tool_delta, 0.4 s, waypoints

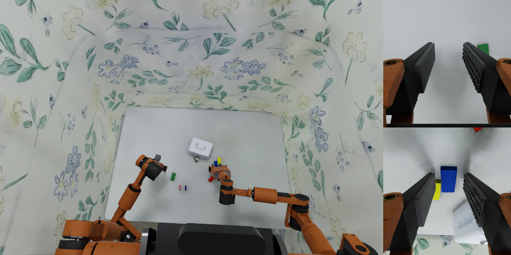R 134 1305 410, -4 87 50, -100 -1 -7, 33. L -171 1244 386, 11 97 22, 93 -2 -35, 33. Camera 1327, 0 89 45, 100 0 0

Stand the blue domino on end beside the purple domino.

R502499501501500501502 L500500500500500500501
